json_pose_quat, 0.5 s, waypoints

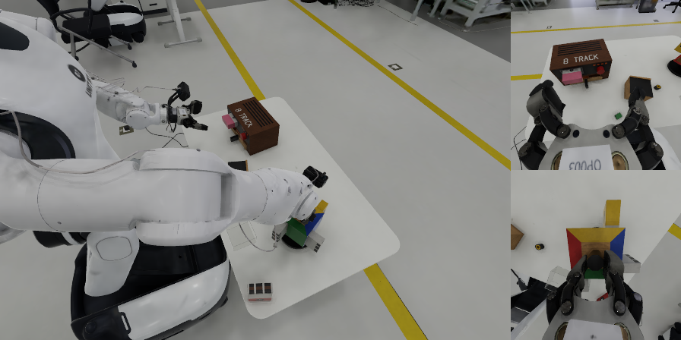R 571 -261 158, 39 21 -90, 46 -89 0, 28. L 399 239 220, 95 -10 -29, -10 -99 0, 120. Camera 281 -559 865, 24 57 -78, 92 -39 0
{"right": {"position": [0.571, -0.261, 0.158], "rotation": [0.055, -0.947, -0.230, -0.218], "gripper": 0.028}, "left": {"position": [0.399, 0.239, 0.220], "rotation": [0.031, 0.803, -0.040, 0.594], "gripper": 0.120}}

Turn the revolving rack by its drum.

{"right": {"position": [0.573, -0.262, 0.158], "rotation": [0.077, -0.915, -0.334, -0.214], "gripper": 0.054}, "left": {"position": [0.399, 0.240, 0.220]}}
